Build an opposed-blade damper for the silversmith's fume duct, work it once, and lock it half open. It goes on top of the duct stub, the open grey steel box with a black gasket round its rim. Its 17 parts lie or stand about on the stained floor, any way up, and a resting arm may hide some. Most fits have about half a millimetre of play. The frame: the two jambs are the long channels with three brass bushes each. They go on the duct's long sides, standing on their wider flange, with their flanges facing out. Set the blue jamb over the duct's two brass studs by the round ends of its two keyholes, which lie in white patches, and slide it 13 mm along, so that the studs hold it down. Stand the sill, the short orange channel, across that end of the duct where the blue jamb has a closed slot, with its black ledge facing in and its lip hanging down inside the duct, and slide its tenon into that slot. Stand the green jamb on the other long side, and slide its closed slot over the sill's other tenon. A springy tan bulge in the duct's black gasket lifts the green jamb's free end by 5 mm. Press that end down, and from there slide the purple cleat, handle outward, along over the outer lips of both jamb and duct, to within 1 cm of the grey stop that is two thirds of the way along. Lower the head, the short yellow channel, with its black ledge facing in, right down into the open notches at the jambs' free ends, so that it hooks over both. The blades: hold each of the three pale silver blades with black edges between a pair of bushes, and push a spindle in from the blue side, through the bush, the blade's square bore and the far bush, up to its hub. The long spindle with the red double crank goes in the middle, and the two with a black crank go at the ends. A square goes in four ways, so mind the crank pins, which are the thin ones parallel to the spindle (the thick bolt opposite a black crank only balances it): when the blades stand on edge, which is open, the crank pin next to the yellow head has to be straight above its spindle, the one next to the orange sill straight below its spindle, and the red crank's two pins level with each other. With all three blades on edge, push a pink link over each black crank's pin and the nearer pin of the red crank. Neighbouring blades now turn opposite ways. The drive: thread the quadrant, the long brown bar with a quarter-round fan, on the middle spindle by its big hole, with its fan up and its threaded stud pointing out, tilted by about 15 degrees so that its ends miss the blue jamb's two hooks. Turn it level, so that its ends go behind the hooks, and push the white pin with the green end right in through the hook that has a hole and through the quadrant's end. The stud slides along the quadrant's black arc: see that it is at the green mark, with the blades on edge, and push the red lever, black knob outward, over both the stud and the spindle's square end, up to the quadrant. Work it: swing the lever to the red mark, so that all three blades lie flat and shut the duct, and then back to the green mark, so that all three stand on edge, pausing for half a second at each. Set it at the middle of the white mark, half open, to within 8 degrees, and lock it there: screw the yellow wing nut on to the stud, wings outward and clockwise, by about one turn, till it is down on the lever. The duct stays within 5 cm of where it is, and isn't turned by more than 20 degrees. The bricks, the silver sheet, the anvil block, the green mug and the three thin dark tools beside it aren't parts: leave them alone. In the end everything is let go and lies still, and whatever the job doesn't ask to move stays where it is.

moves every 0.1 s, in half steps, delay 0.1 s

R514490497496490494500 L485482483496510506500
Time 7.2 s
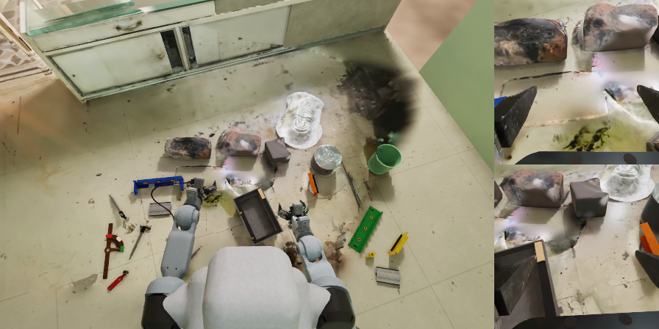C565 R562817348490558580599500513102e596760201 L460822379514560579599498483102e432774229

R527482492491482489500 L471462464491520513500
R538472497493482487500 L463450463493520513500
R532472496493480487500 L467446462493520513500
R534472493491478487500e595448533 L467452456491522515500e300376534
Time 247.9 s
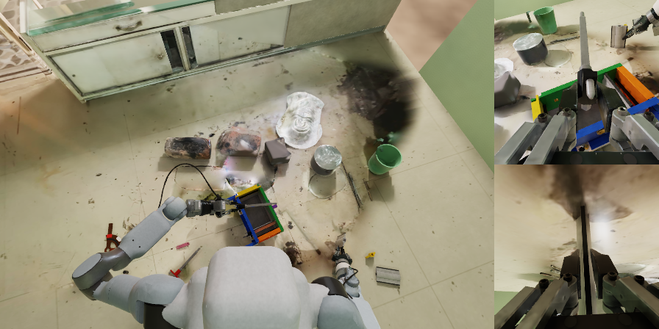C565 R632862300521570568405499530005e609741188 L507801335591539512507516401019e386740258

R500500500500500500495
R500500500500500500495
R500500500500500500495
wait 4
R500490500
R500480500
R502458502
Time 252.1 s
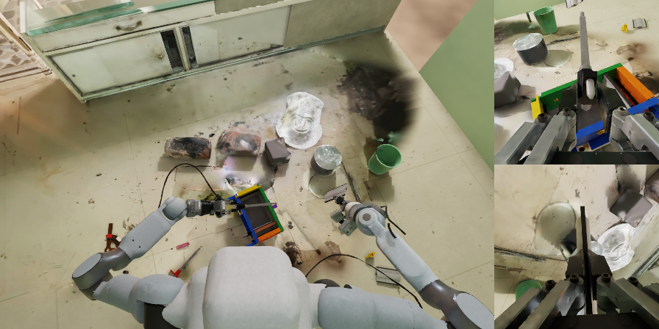C565 R604795346485583554428454552005e648694231 L507801335591539512507516401019e386740258

R369466496484486521495e505478564
R377470487485486519495e503480560
R384472481485486519495e500484552
R398476476485486517495e500486546
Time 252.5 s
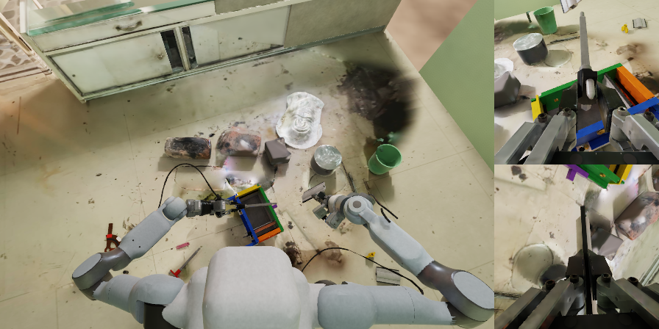C565 R578789343468585542431449552005e649690243 L507801335591539512507516401019e386740258

R416476476489488513495e497488540
R434482477491490509495e498492530
R452488482492492507495e498496522
R471492492496496504495e499498514
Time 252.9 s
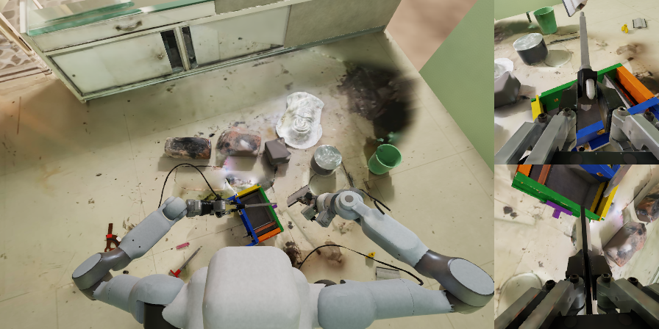C565 R564785339459585533432448551005e649688249 L507801335591539512507516401019e386740258

R490496499e500498504
hold
hold
hold
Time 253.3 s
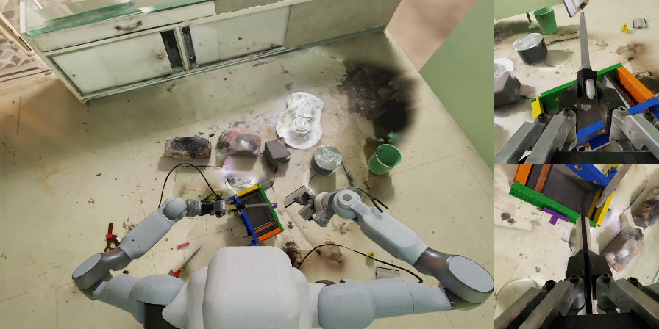C565 R563785339458585532432447551005e648687252 L507801335591539512507516401019e386740258

hold
R504504502498500500495e500498504
R513516507492502499495e498496520
R523532516484506497495e493494545
R530546528477510494495e487494567
R531554538473512494495e481498586
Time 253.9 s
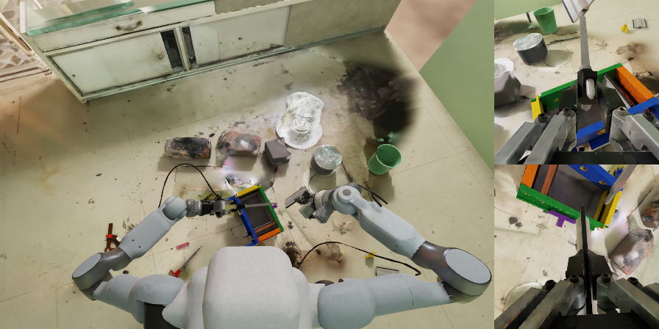C565 R565791340461589524433454559005e647687260 L507801335591539512507516401019e386740258

R522558544470514496495e472504600
R508562548466516499495e462514609
R484562551464516501495e451528616
R458560551464516505495e441542617
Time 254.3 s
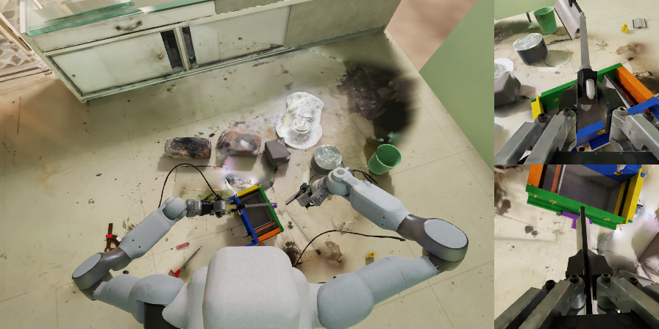C565 R565803347462593505439472574005e639690280 L507801335591539512507516401019e386740258

R431556547465516511495e430554610
R409552541465514515495e424564600
R392546534465514517495e417572589
R382538525467514521495e415574573
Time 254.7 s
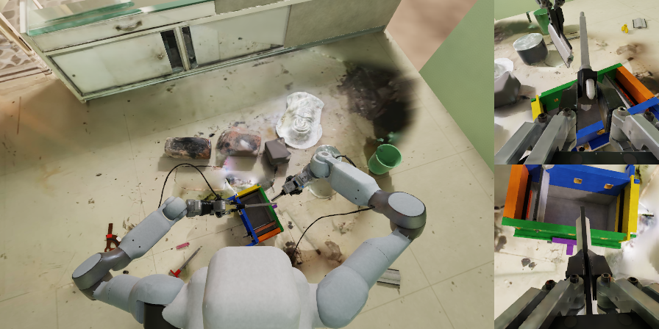C565 R545812354453587485449487585005e625701300 L507801335591539512507516401019e386740258

R381532517470514522495e420572556
R391526512473512520495e427568542
R404516509479510518495e438558529
R428510506485508513495e453542518
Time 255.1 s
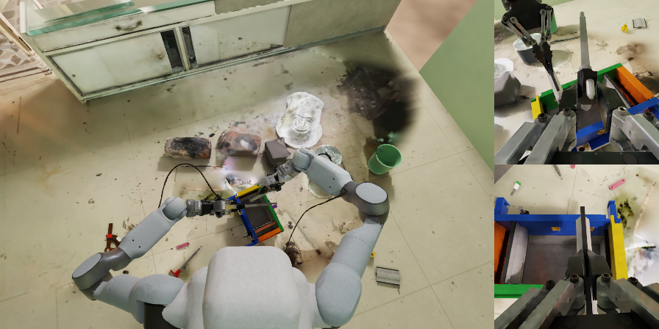C565 R522817355439574473457498590005e611713310 L507801335591539512507516401019e386740258

R460506503491506509495e473524508
R486502503496504504495e490510503
hold
hold
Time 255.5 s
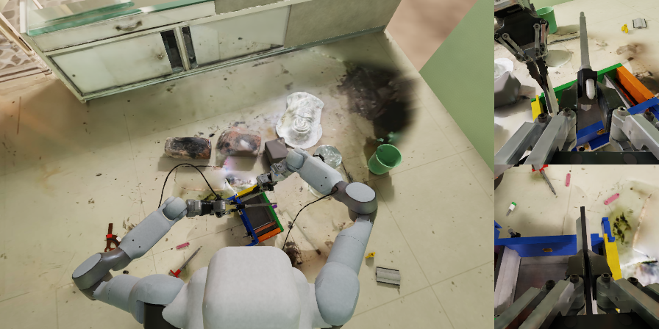C565 R517817355436571471459500591005e606717312 L507801335591539512507516401019e385740258

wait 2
R500506502 L476516498498494500490
R500514502 L454534496494488502490
R500518500 L437548493492486505490
R498516498 L437546493492486503490
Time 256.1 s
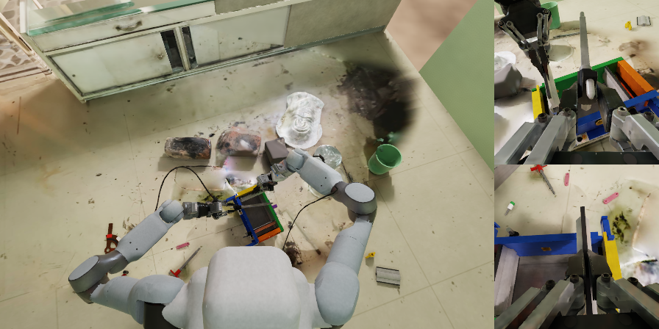C565 R517819355435571472460500592005e606718312 L500806334590540517512513402019e384738255

R500510500 L437546493492486503490
R500504500 L437548493492486505490
L437544493494486504490
L437544493494486504490
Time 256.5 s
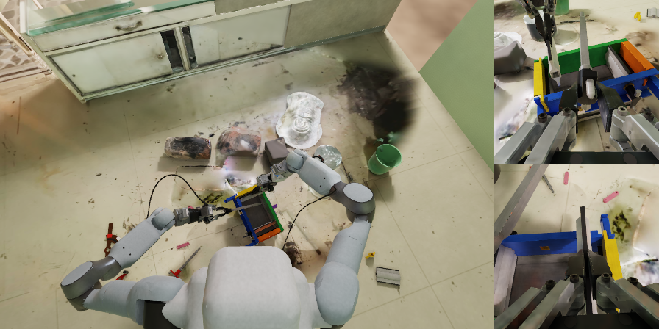C565 R517820356435571472460499592005e605719312 L488814333587543523522509403019e381734250

L437546493492486503490
L437546493492486503490
L435548493492486505490
L435546493492486505490
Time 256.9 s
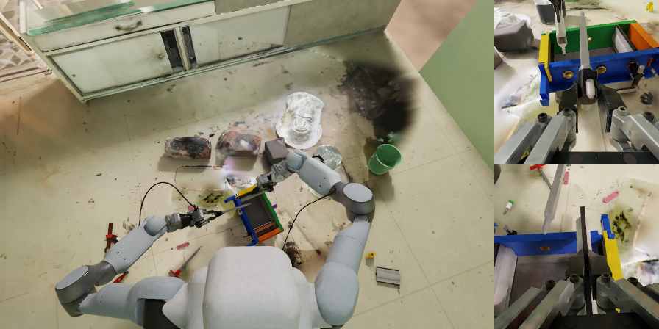C565 R516820355435571472460500592005e605719312 L476823331584546529530505405019e379732247

L439546495494488504490
L443548494494488504490
L454548496494490502490
L461548493494492502490
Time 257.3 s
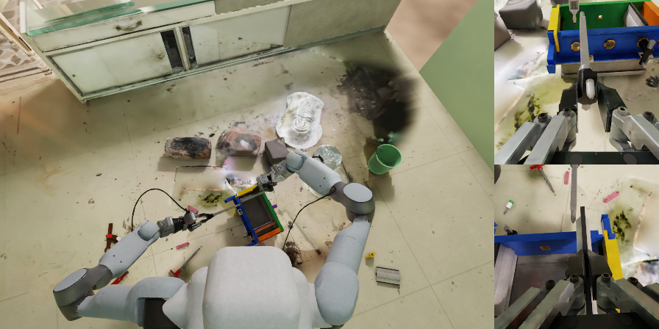C565 R516820355435571472460500592005e605719312 L466831331580549534538502407019e379732245

L475546494496494500490
L486544495
L496540496
L496534498
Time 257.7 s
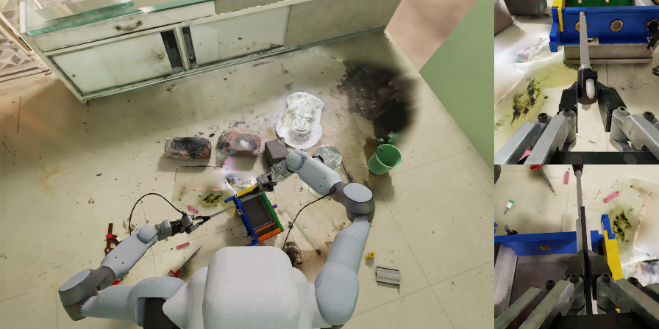C565 R516820355435571472460500592005e605719312 L463839330579549535540501408019e381735245

L498520500
L500518500
L504518502
L504516500
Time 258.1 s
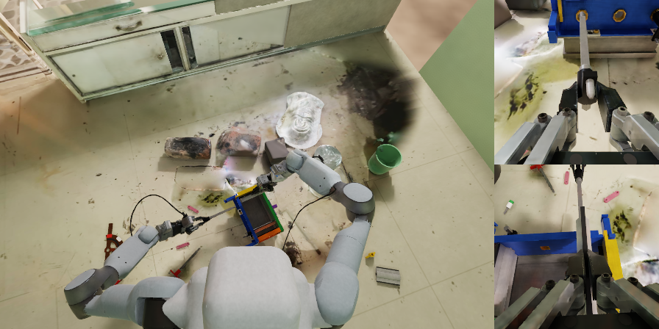C565 R516820355435571472460500592005e605719312 L463843330579549536540501409019e383738246

L504514502
L506512502
L508510501
L508510501
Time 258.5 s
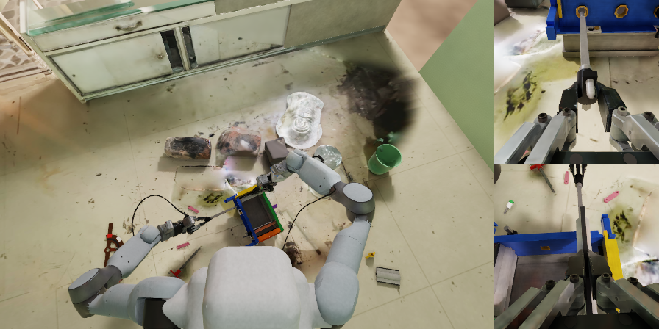C565 R516820355435571472460500592005e605719312 L464845331579549536540501409019e385741246

L510510503
L506506504
hold
hold
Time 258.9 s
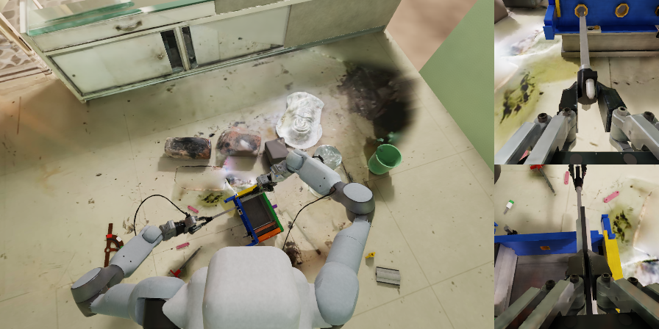C565 R516820355435571472460500592005e605719312 L465846331579549535540501408019e386742247

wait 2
R498506498500500498495 L504502500
R496512498 L506504502500500498490
R496514498 L508502503
R500516500 L506500504
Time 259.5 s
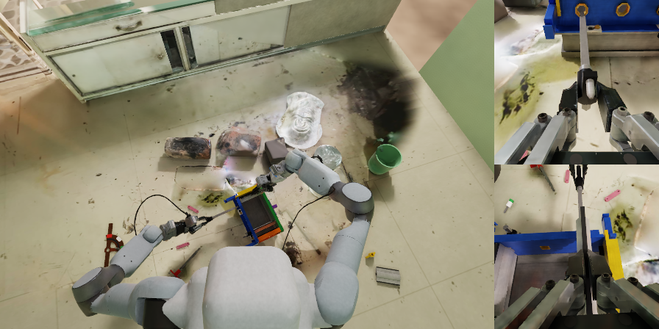C565 R516822355436571472459500591005e604720313 L466847332580549535540501408019e386743247

R502518500 L506500504
R500518500 L508500503
R500514500 L508500503
R500514500 L506500504
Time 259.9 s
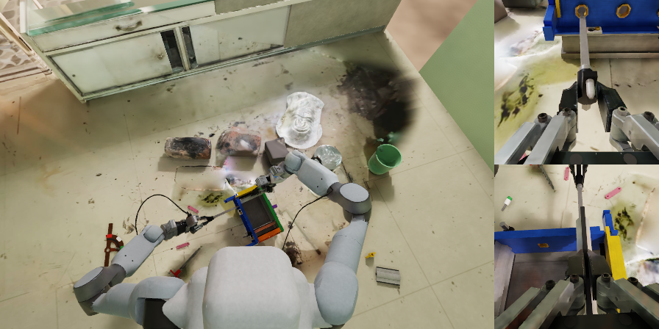C565 R516824355436571472459500591005e603721313 L467847332580549535540500408019e386743247

R500516500 L506498504
R500516498 L506498502
R500516498 L504498502
R500516500
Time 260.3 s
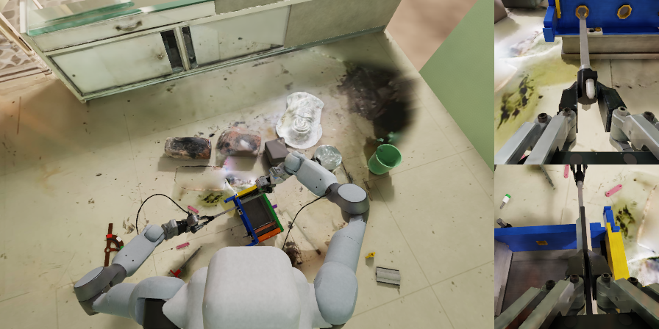C565 R516827355436571472459500591005e601723313 L467847332580549535540500408019e387743248

R500514500
R500516500
R500516500
R500516500
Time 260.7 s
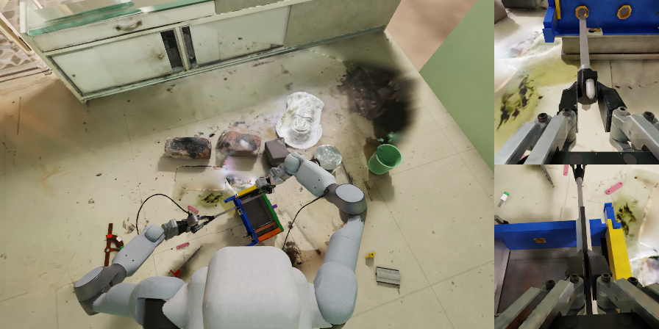C565 R516830355436571472459500591005e600724313 L468847332580549535540500408019e387743248

R500516500
R500516500
R500516498
R500516500
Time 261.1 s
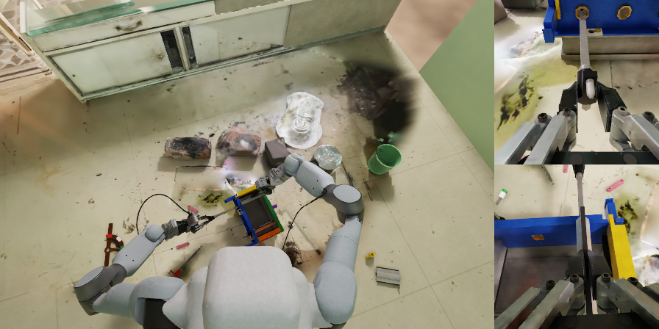C565 R516832355436571472459500591005e598726313 L468847333580549535540500408019e387743248

R500516500
R500516498
R500516498
R500516500
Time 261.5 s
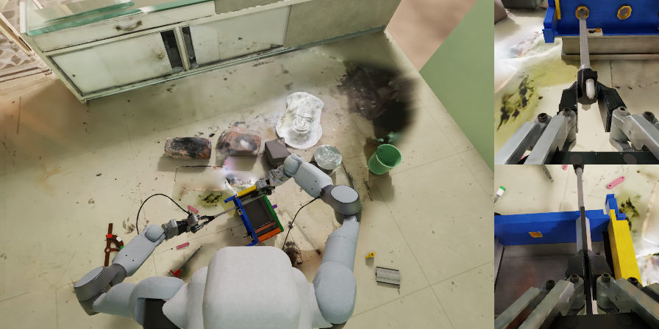C565 R516835355436571472459500591005e597727313 L468847333580549535540501409019e387743248

R500516500
R500516498
R502516498
R500516498
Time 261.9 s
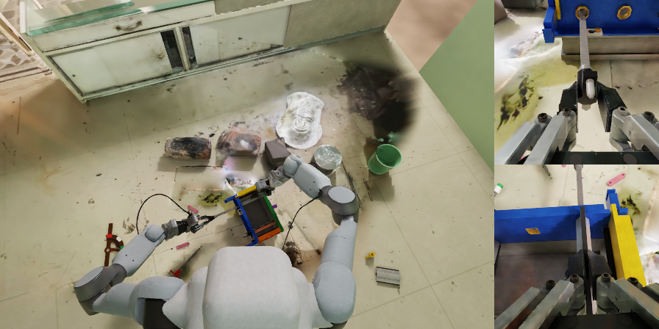C565 R516838355436571472459500591005e595729313 L468847333580549535540501409019e387743248

R500516498
R502516498
R502516498
R502510498
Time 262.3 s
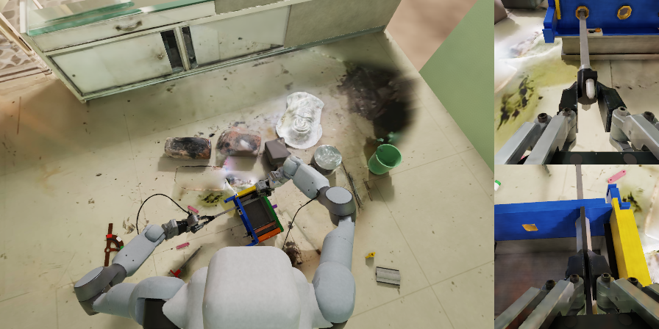C565 R516840355436571472460500591005e594730313 L468847333580549535540501408019e387743248

R500504498
hold
hold
R500502498500500498508
R500502496498500500500
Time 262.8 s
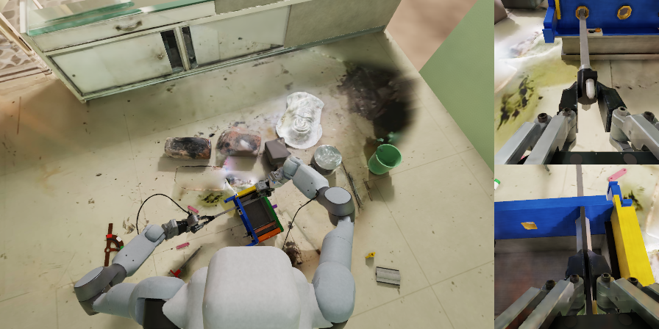C565 R516841355436572472459500591005e593731313 L468847333580549535540501408019e387743248

hold
hold
hold
hold
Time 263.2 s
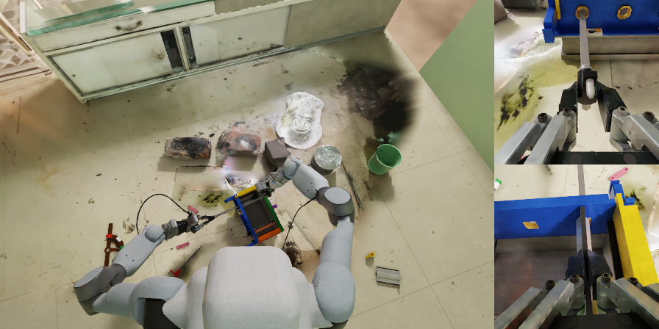C565 R516841355436571471460500591005e593731313 L468847333580549535540501408019e387744248

R498498500 L506498502
L512496503
L519496507
L519498509
L519498509
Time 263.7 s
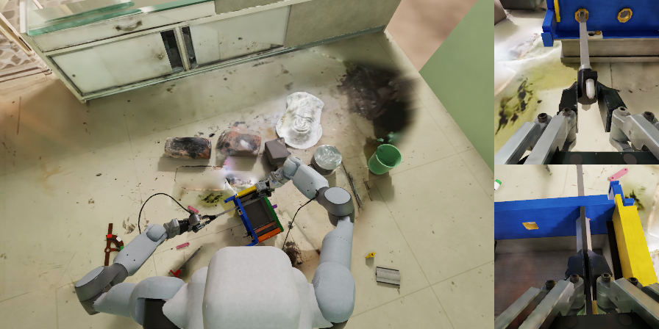C565 R516841355436571471460501591005e593731313 L471846334580549535540500409019e387744248

L519498509
L519498509
L519498509
L519498507
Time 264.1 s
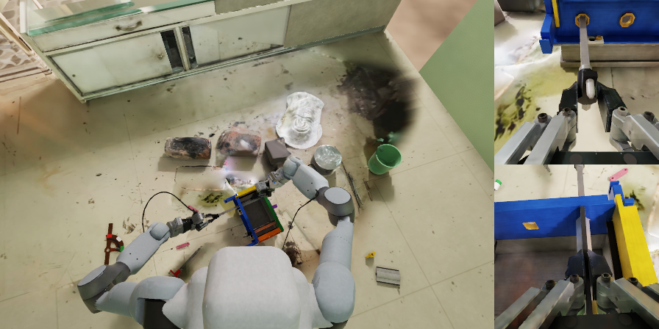C565 R516841355436571471460501591005e593731313 L474846335580549535540500409019e388746249

L519498507
L519498509
L521496510
L519496509
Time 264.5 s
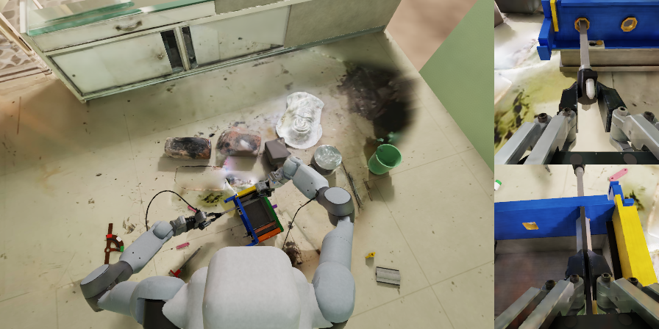C565 R516841355436571471460501591005e593731313 L478846337580549535540500409019e390747250

L519498509
L519498509
L519498509
L519498509
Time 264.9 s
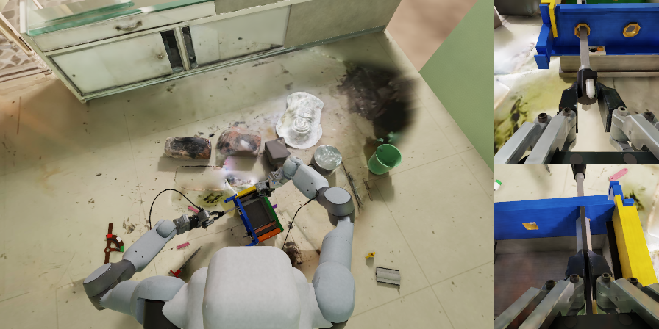C565 R516841355436571471460501591005e593731313 L481846338580549535540500409019e391749251

L519498509
L519498509
L519498509
Re506506494 L519498509
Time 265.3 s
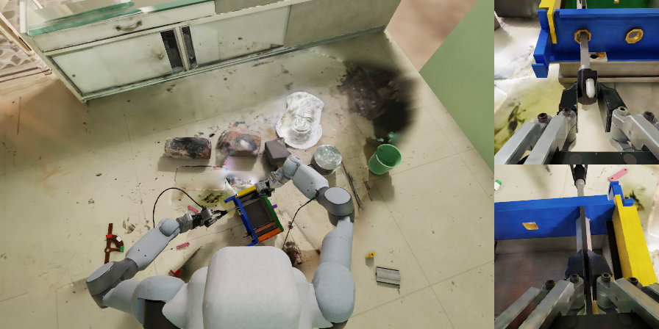C565 R516841355436571471460501591005e593731313 L485846340580549535540500409019e393750252

Re506506494 L519500509
L519500509
L519500509
L519500509
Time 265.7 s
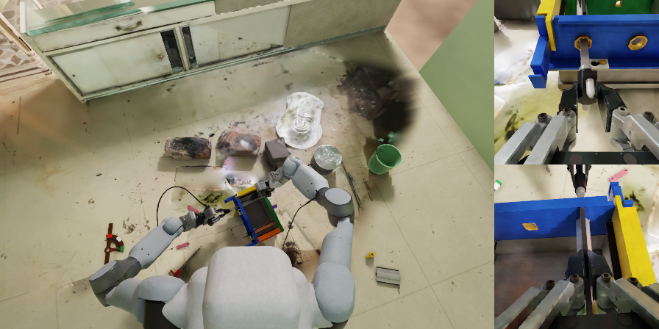C565 R516841355436571471459501591005e593732312 L488846342580549535540501409019e394752253

L519500509
L517500509
L517500509
L517500509
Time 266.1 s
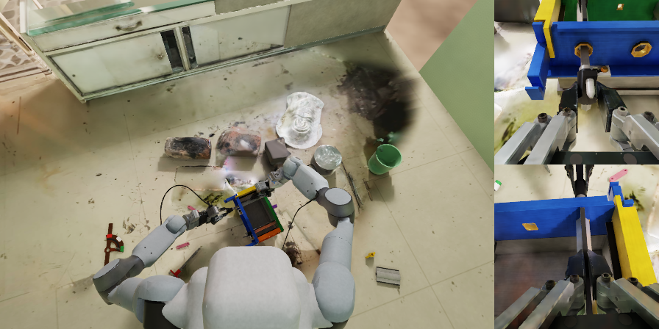C565 R516841355436571471460501591005e593732312 L492846343580549535540500408019e396753255

L519500509
L519500509
L519500509
L517498509
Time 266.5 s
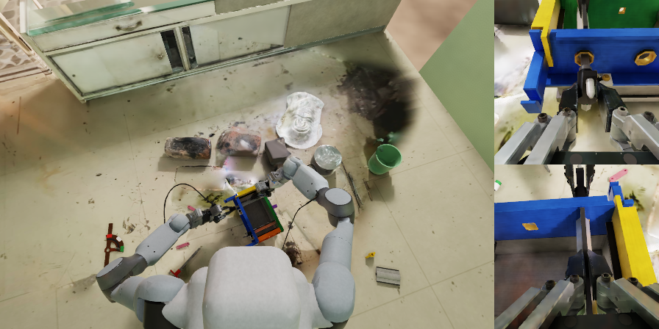C565 R516841355436571471460500591005e593732312 L496846345580549535540501409019e398755256

L517498509
L519496509
L519496509
L519496509
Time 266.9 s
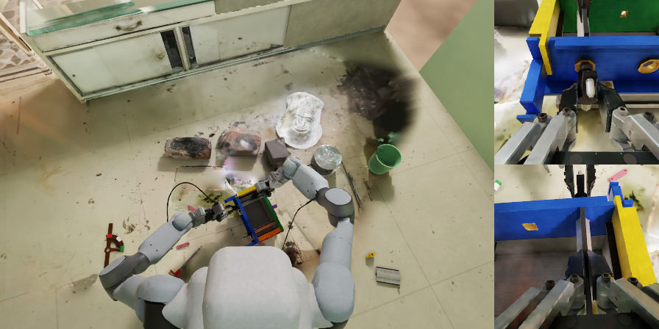C565 R516841355436571471460500591005e593732312 L499846346580549535540500409019e399756257

L519494509
L514494505
L514494505
L516494505
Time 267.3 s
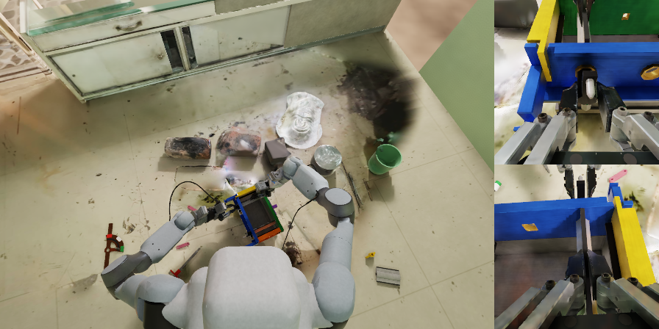C565 R516841355436571471460500591005e593732312 L500846347579550535540500409019e400756258

L514494505
R500500500 L500500500500500500490
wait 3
R500500500500500500530 L502500500500500500514
R500500500500500500530 L502500500500500500514
R500500500500500500522 L502500500500500500512
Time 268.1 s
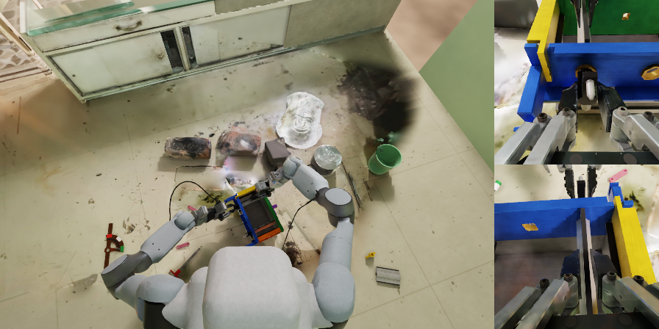C565 R516841355436571471460500591029e593732312 L501846347579549535540501409028e400756258

R500500500500500500506
hold
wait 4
R504494504 L492498497
R510488505 L486494495
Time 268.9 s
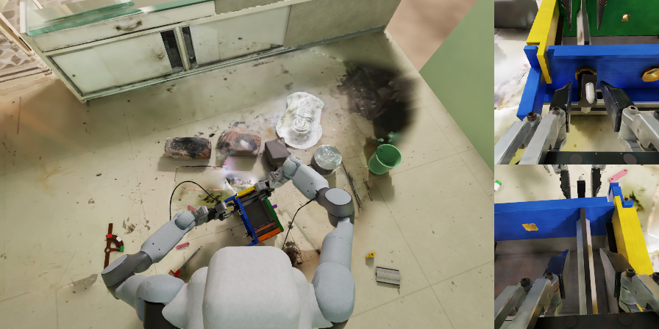C565 R516840355436571471459501591035e594732312 L501846347579550535540501408031e399756258

R523476512 L471484488
R533468517 L465474485
R540458523 L456468479
R542454523 L454464477
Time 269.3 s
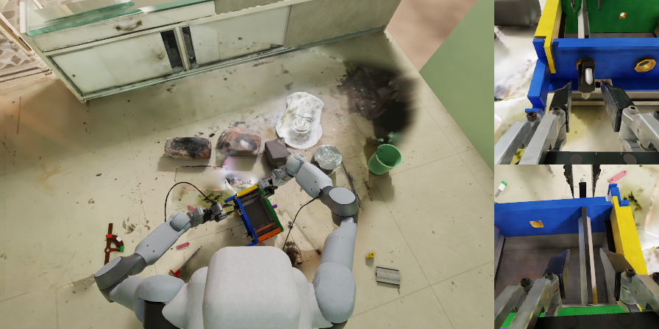C565 R521835357436571470459501591035e598728312 L493842344579550536541500409031e394751255

R552470502502504496500 L464448481502504500500
R557488484501506492500 L477434486504508500500
R538498477502502494500 L494444494504506498500
R536498473502502494500 L502450500508518501500
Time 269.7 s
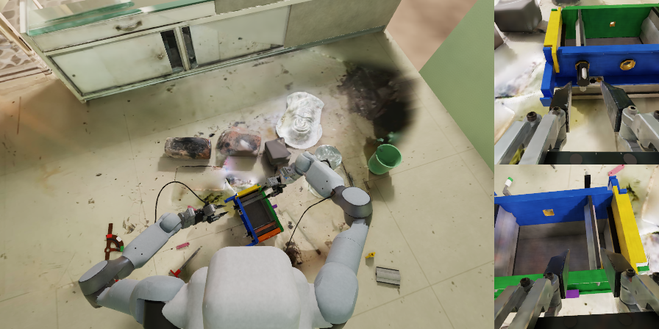C565 R532831356438574473462502592035e607723309 L487832342580549534538502408031e388744254

R550498470501504492500 L510444499512530503500
R567502465501506490500 L505436512516536505500
R561500463501504490500 L507442508516536505500
R559500463501504490500 L505448510516534505500
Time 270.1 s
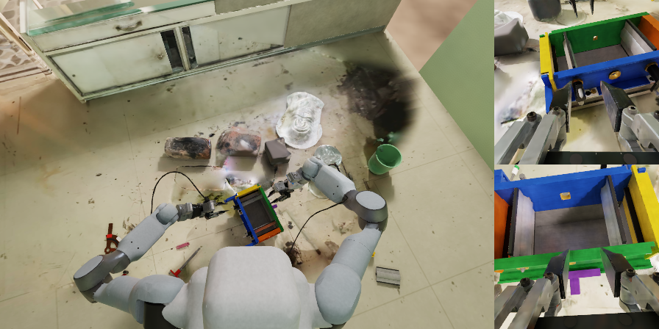C565 R543832349442578475465504594035e617719303 L490822341585549519515512402031e386741258

R559502465501506492500 L503450508516534505500
R561506463501506492500 L505450508518536505500
R561508463501504490500 L507448508518536505500
R559508465503504490500 L509448507516536505500
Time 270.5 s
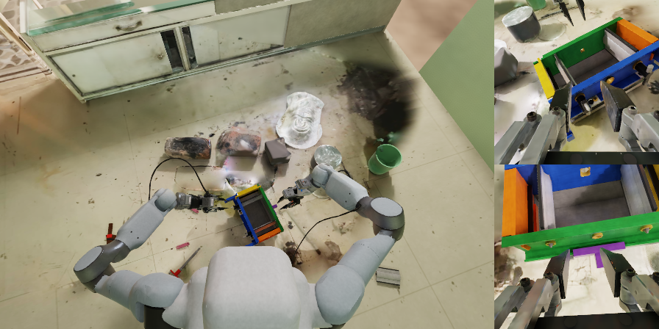C565 R555833342447582478469505595035e626715296 L490812341586551502489523403031e387739266

R560510467503506490500 L507448510516536505500
R561512463501506490500 L507450510516536505500
R561512463501506490500 L507450510516534505500
R561510465501506490500 L507450508516534505500
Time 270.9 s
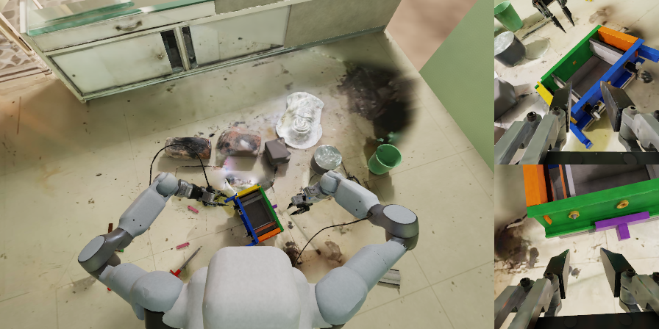C565 R567835335453586481473506596035e632711289 L492803342583555486464533413031e390737275

R561510465501506490500 L507450508516536505500
R562512467501506490500 L507450508516536505500
R562512467501506490500 L507448510518536505500
R561512465501504490500 L507450508518536505500e513458561
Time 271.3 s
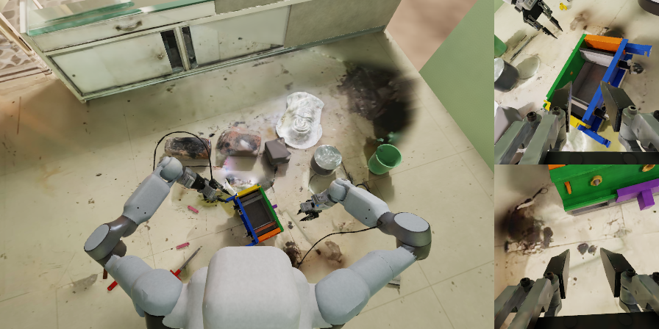C565 R580837329458589484477507597035e637708282 L493793342575560472442540429031e394734285

R563512463501504490500 L509448507516536505500e513448563
R563514463501506490500 L502452506517536507500
R563514463501506490500 L507450508516536505500
R561514463501506490500 L504470506510520503500e509458537
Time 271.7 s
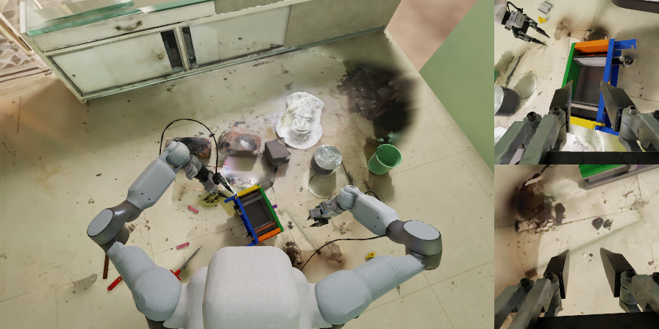C565 R592840322465592486480508598035e641705275 L494783343565566461425545451031e397727295

R561512465501506490500 L500488506504506502500e496460520
R538508477502504494500 L492504499
R535508479502504494500 L496500500
R536508479502504494500 Le492472507
